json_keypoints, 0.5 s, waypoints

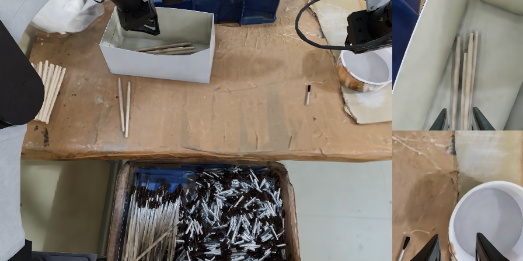R 451 -286 109, 40 -3 -92, 19 -98 11, 31. L 502 132 89, 16 -33 -93, -95 -30 -6, 21. Camera 59 10 553, 39 4 -92, 4 -100 -2
{"right": {"points": [403.2, -282.4, 219.4, 445.9, -260.9, 106.4, 455.5, -311.0, 112.2]}, "left": {"points": [482.9, 172.1, 200.6, 482.8, 125.7, 88.1, 521.9, 138.1, 90.4]}}

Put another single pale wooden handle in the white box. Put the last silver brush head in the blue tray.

{"right": {"points": [384.8, -254.3, 195.6, 420.1, -232.5, 80.0, 423.6, -284.4, 83.1]}, "left": {"points": [428.6, 176.3, 247.4, 453.4, 133.2, 136.2, 483.4, 161.5, 139.7]}}
